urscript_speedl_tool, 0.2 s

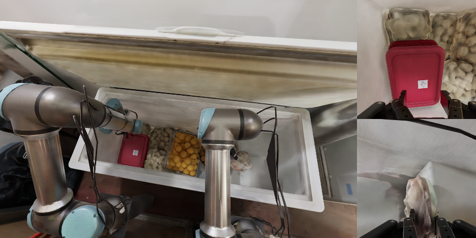R 300 1125 163, 69 35 -63, -40 91 7, 29. L -424 1056 325, -4 96 -28, 99 -1 -17, 60. Camera 1456, -6 92 38, 100 7 0

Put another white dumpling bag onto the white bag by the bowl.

speedl(in_tool([0.008, 0.000, -0.009, 0.00, 0.00, 0.00]), a=5) # right
rq_move(255) # right
speedl(in_tool([0.000, 0.000, 0.000, 0.00, 0.00, 0.00]), a=5) # left
rq_move(80) # left
